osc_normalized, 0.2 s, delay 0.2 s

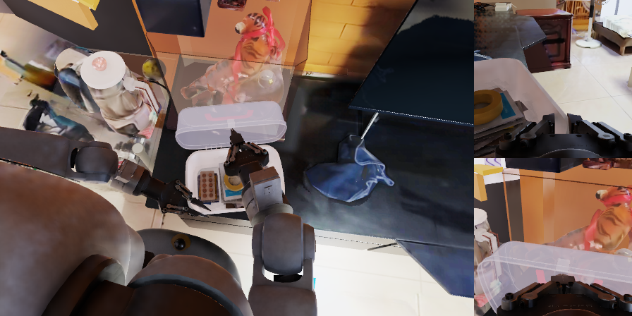R 353 -161 277, 77 48 -42, 53 -85 0, 0. L 197 -126 89, -12 -91 -40, -99 13 0, 16. Camera 60 -241 908, 35 8 -93, 23 -97 0

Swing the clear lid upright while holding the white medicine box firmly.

[0.035, 0.012, 0.009, 0.000, 0.000, 0.000, 1.00, 0.000, 0.000, 0.000, 0.000, 0.000, 0.000, 1.00]
